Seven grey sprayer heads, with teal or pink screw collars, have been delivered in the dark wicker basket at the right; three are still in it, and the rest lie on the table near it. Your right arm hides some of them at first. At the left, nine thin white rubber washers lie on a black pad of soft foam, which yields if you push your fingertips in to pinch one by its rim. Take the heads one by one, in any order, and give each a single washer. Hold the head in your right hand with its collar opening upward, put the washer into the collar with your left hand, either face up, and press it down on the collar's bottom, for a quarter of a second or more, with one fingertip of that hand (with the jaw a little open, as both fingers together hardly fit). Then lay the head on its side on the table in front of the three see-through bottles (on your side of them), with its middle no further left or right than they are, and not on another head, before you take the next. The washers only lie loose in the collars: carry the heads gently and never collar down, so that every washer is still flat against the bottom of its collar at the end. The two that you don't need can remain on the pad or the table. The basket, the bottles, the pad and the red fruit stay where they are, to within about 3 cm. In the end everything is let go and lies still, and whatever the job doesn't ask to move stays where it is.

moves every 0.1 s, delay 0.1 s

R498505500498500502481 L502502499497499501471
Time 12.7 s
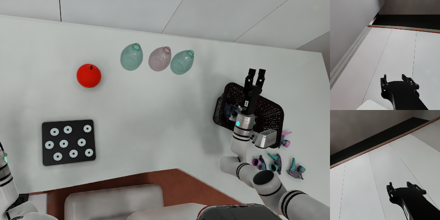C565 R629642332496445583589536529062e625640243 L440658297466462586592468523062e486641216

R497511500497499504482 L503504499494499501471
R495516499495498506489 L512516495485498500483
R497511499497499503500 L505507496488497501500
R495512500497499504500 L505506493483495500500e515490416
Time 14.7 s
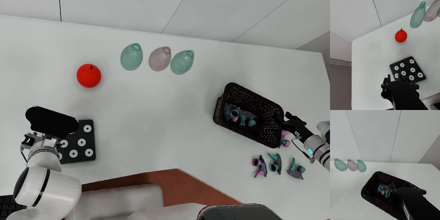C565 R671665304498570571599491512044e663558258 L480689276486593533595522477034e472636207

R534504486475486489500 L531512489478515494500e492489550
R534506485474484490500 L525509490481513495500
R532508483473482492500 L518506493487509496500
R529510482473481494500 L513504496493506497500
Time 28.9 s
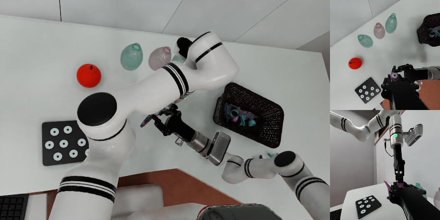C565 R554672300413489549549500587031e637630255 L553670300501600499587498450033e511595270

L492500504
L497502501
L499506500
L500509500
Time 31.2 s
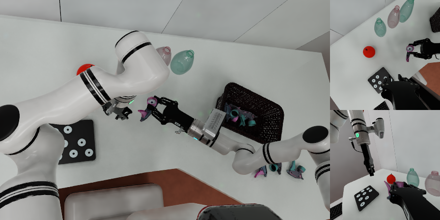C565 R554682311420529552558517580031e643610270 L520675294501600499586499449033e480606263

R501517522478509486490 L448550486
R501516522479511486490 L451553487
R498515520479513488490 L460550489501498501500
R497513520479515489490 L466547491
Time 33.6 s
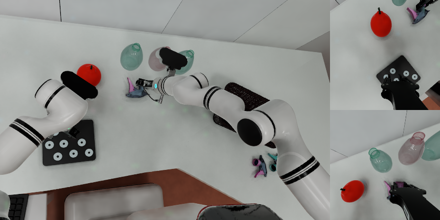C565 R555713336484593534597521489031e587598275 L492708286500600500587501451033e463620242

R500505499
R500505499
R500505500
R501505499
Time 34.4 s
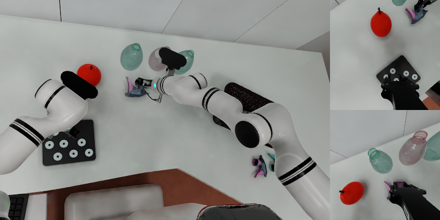C565 R554715337483592535597522488031e587601274 L492708286500600500587500451033e463620242

hold
R500501499500500500514
R500501500500500500511
R500501500500500500508
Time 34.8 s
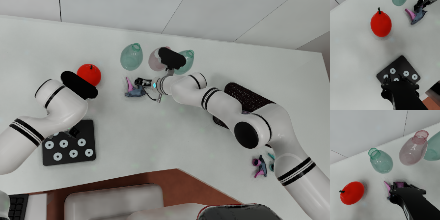C565 R554715337483592535597522488040e587601274 L492708286500600500587500451033e463620242

R501500500
hold
hold
hold
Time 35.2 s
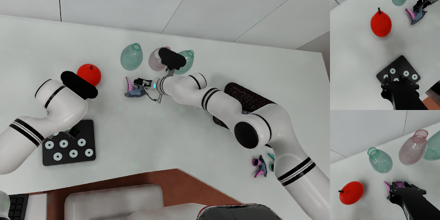C565 R554715337483592535597522488041e587600274 L492708286500600500587500451033e463620242

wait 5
R501494497
R502487495
R511475492
R520468489501502500500
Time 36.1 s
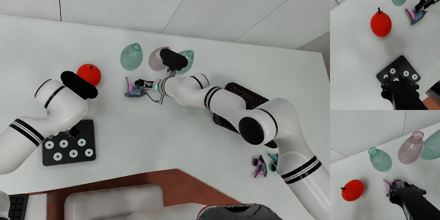C565 R556711333483593534597522489041e587591276 L492708286500600500587500451033e463620242

R538469484500504498500
R551473481499505497500
R559477477498506497500
R559477478499506497500
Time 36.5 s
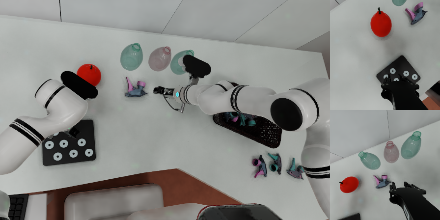C565 R573701324488594533597518483041e589574278 L492708286500600500587500451033e463620242

R560478477499507497500
R559478476499507497500
R560478476499506497500e518474498
R560478475499506497500e520477497
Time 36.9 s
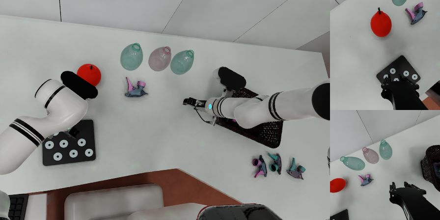C565 R602692312497595531595512471041e600560279 L492708286500600500587500451033e463620242

R557481473498504497500
R559482473499507498500
R561485472499507497500
R561488471498507497500
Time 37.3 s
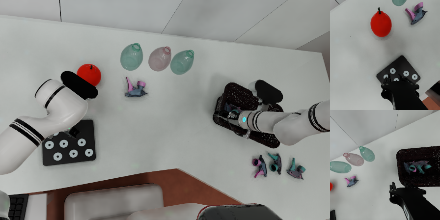C565 R624685302503596529594508466041e610553278 L492708286500600500587500451033e463620242

R561491471499507497500
R563493470499508497500
R563496469499507497500
R564497470499507497500
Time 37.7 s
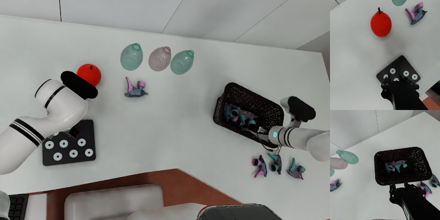C565 R653681289511596527591502458041e630550275 L492708286500600500587500451033e463620242

R564499468499507497500
R566500469499507496500
R566501467499508496500
R567500466499507496500
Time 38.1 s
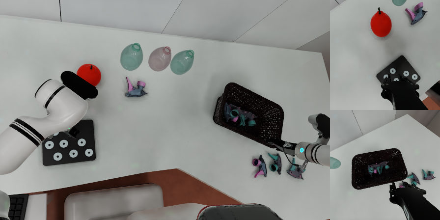C565 R675681278516595525587498451041e647551268 L492708286500600500587500451033e463620242

R566500465499507496500
R567500465499507496500
R566501464498506496500
R566501463498505496500e519525492
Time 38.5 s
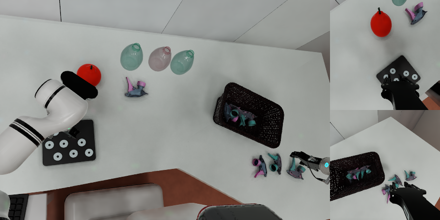C565 R705681265524594523581493442041e662558258 L492708286500600500587500451033e463620242

R559517466499505496500e519542498
R551534469498505496500
R532546475498506497500
R518549481498504498500
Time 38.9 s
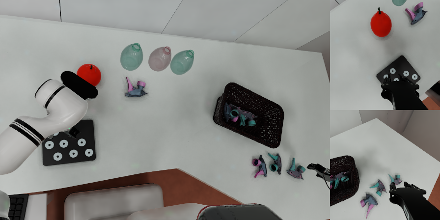C565 R727691255532592521576488436041e669573256 L492708286500600500587500451033e463620242

R506538488498503499500
R504524490
R502512496
R501504497
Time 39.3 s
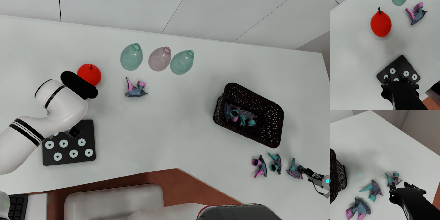C565 R729702253533592519575487435041e670585254 L492708286500600500587500451033e463620242

R501501498
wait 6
R504502503 L501503501
R507504507500501500500 L502506503
R511508511500501499500 L505511505
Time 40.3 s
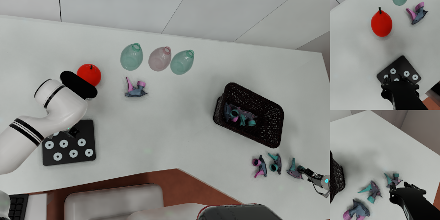C565 R730703253534592519574487434041e670587254 L491709286500600500587500451033e463620242

R515511513500501499500 L506515507
R512514509 L505514504
R507516503498499500500 L503512502
R504516500 L502510501
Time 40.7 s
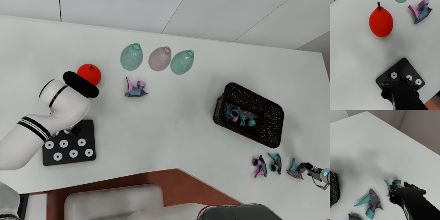C565 R736708259535592519572487432041e669595253 L493715288500600500587500451033e466622244

R504515500 L502509500
R504514499 L502505500
R502512498 L502502500
R500507498499499500460 L502501500500501500489
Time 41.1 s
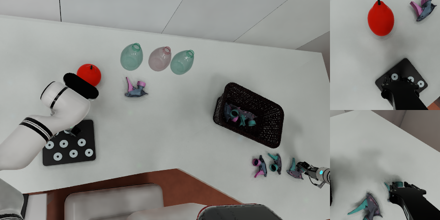C565 R738713260535592518572486432041e669601250 L493717288499600500587501451033e467622244

R499503498499500500460 L502501500500501500489
R500501499500500500470 L501500500500500500493
R500500499500499500470
R499500499500500500470
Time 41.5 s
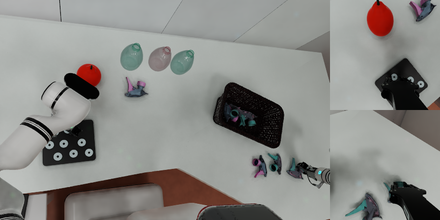C565 R738714260535592518572486432030e669602250 L493717288499600500587501451025e468622244

hold
R497494499 L501494500499500500507
R495488498 L501488500
R497478500 L499477501
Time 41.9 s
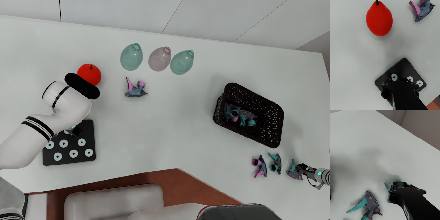C565 R737712258535592517572486433030e669598251 L494715288500600499587500450025e467621244

R498473501 L497469502
R500462502 L497472502
R501454504 L498478502
R504449504 L498488501
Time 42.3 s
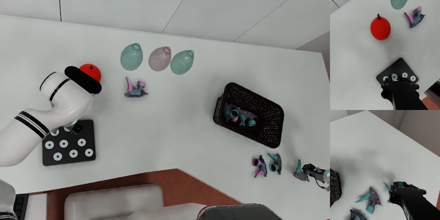C565 R735701257534592517572486432030e669588255 L494706288500600499587500451025e465619245

R502449505 L498496502
R502462504
R501476505
R499490502
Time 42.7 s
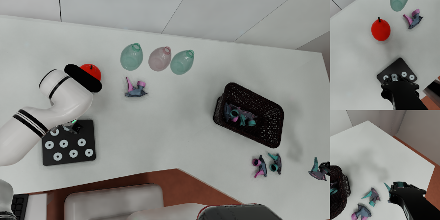C565 R736684258535592518572486432030e668573257 L493704288500600499587500450025e464618246

R500496501
hold
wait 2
R492499501499497501490 L501498500
R485499503499495501490 L502496500
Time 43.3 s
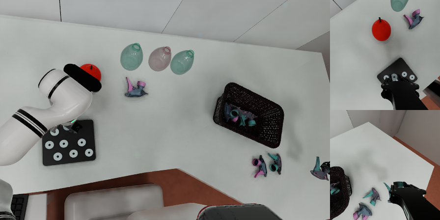C565 R735682258534592518573486433030e668570257 L493703288499600499587500451025e464618246

R467498509501489503490 L506492501501501500500
R453496513501485505490 L508488502501502500500
R440494518503483507490 L511483503500503500500
R433494521505479508490 L513480503500503500500
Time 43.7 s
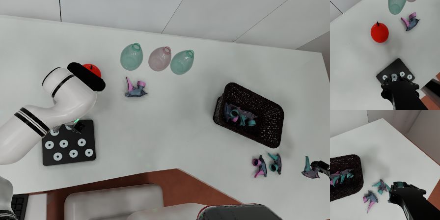C565 R716682262523594524587491452030e666563256 L496699289499600499586500449025e465616248

R430494521507480509490 L517476503500504499500
R431494520508480509490 L519473503500504500500
R430494519509481509490 L522471505501504500500
R430495518510481509490 L524471504501505500500
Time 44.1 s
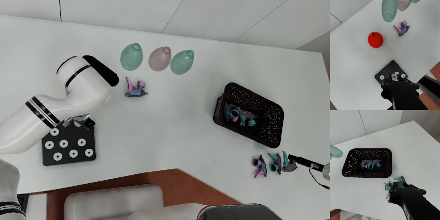C565 R689680269504593536597505478030e665556254 L502690290500600499584500446025e467613253

R430495518512482509490 L525471504500505500500
R431496515513483509490 L527472504500505500500
R431497514513484509490e505523507 L528473504500505500500
R430497513514484509490e504529510 L529475503500505500500
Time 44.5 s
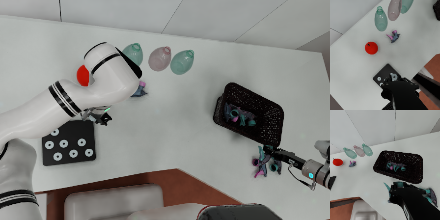C565 R655677278477582552597519513030e667561253 L514676292499600500580500440025e475607261

R428498514516484510490 L530476504500504500500
R429499512516486510490 L531477504500504500500
R429499512517487510490 L533479504500504500500
R428498512518487510490 L534481504500503500500
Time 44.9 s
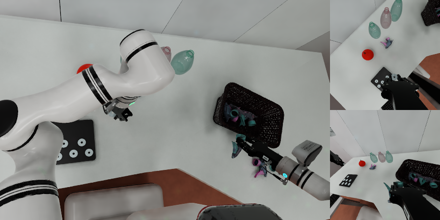C565 R629676284456565562589524538030e668575256 L524668294499600500577500436025e483601267

R429499512519489510490 L535483504500503500500
R429499512520490510490 L536485504500503500500e529479510
R428499511521491510490 L536489504e529480507
R427498512522491511490 L535491505501502500500
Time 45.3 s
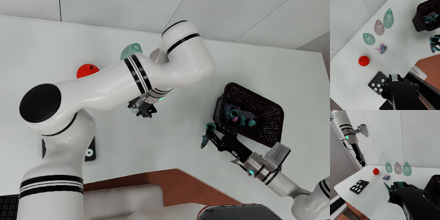C565 R596673292437533570577517562030e662602257 L540661296500600500575500434025e497593271

R426497512523493511490 L531495503
R425496512524494511490 L527497502
R432496508520495511490 L521498502
R440496507518497510490 L518499502
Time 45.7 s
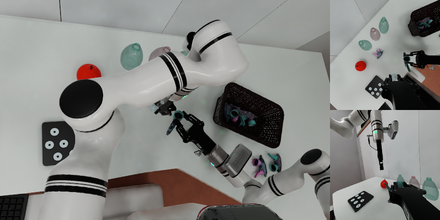C565 R570672298428503570570506572030e649622255 L550659297500600500574500433025e506589272

R458497505513498506490 L511500502
R472497501507499504490 L507501501
R489498501503500502490 L504501500
R496499500 L502501499
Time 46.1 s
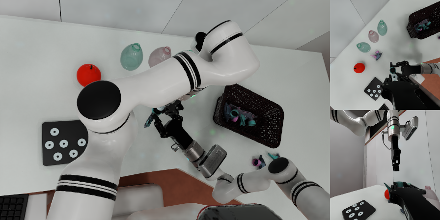C565 R555671299427486567567500574030e634634251 L554659298500600500574500433025e511587271

hold
hold
L501508501499501500500
L502516502
L501520502
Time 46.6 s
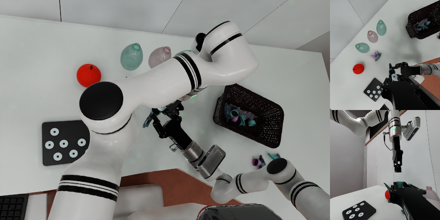C565 R555671299427486567567500574030e633634251 L555662299500600499574500432025e512589271

L501520501499500499500
L500517500
L499514500
L499508499
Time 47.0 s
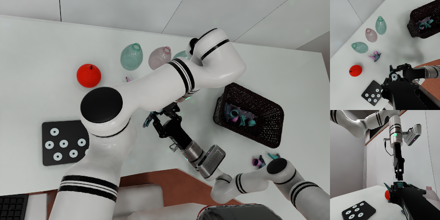C565 R555671300427486567567500574030e633634251 L555668299501600499574498432025e512592271

L499503499
hold
hold
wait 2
L500501500500500501514
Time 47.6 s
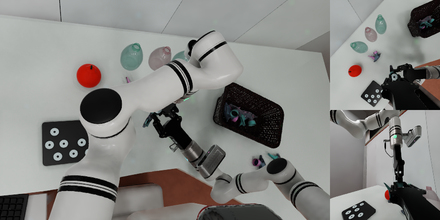C565 R555671300427486567567500574030e633634251 L555669299501600499574498432025e512593270

L500500500500500500508
hold
hold
hold
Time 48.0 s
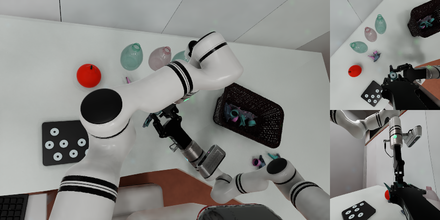C565 R555671300427486567567500574030e633634251 L555669299501600499573498432033e512593270

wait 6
L497499503
L494498506
L491498509
L490499510
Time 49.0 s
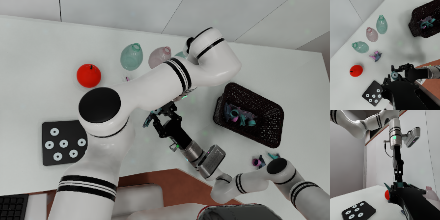C565 R555671300427486567568500574031e633634251 L553669300501600499573498432033e511592271

L494501506
L499503501
L500507500
L500511499
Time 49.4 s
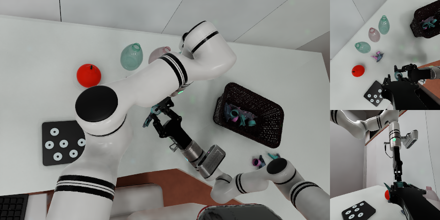C565 R555671300427486567568500574031e633634251 L552669303501600499574498432033e510592271

L499510499
L500508499
L499505500
L499503499
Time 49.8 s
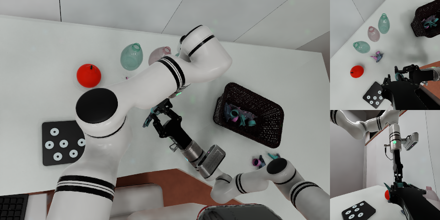C565 R555671300427486567568500574031e633634251 L552672303501600499574498433033e510593270

L499502499
L499502499
L499502499
L499502499
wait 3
L500494500
L500488500
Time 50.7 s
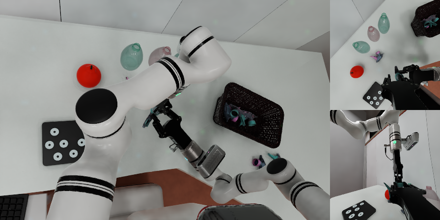C565 R555671300427486567567500574031e633634251 L552672302501600499573498432033e509593271

L492479499
R500502500 L485473498
R501505503498500498490 L466479492501498500500
R503507506496501496490 L451486486
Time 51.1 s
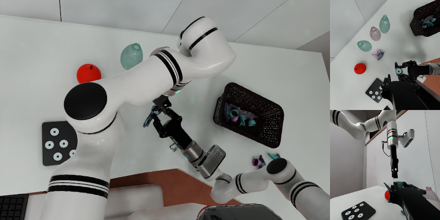C565 R555671300427487567568500574031e635632252 L545663300501600499574499433033e501593271

R507510514491502491490 L447509477500495500500
R510514520487502488490 L452528471500491500500
R513515526485502485490 L454538466499492501500
R514517527484503483490 L456538467500492500500
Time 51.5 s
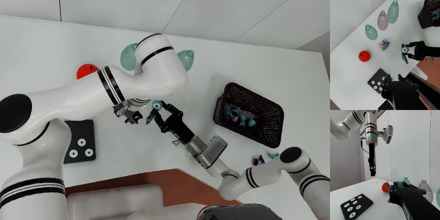C565 R558677307429511570570501571031e640623261 L524672288500600499580500440033e481603264

R514516528484503483490 L459541468500492500500
R514516528484504484490 L460543468500493500500
R514515528485504484490 L463546470500494500500
R513515526485504483490 L464549472500495500500
